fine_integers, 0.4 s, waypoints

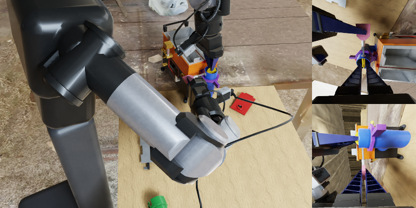R 365 -60 177, 33 94 -11, 0 -12 -99, 10. L 451 -61 197, 6 -12 -99, 6 99 -11, 14. Camera -108 -718 895, 32 61 -73, 89 -46 0
36470,-5996,17749,-16688,2561,-2875,1001,45134,-6112,19731,861,30762,-1759,1416

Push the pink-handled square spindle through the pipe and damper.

37180,-6033,17855,-16738,2522,-2777,748,45126,-6104,19728,993,30706,-1888,1430
